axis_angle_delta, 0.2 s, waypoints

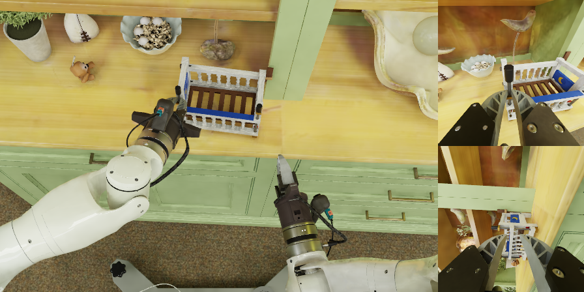R 463 -165 90, 98 18 -1, 0 -4 -100, 22. L 588 66 144, 87 -22 -44, -27 -96 -4, 5. Camera 85 -26 1048, 40 0 -92, 0 -100 0

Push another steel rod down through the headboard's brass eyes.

right position: 0.0 -0.1 -0.1; rotation: 0.93 0.06 -0.36 0.7; gripper: 2.2
left position: 0.2 -0.1 -0.4; rotation: 0.07 0.99 -0.11 1.6; gripper: 0.0
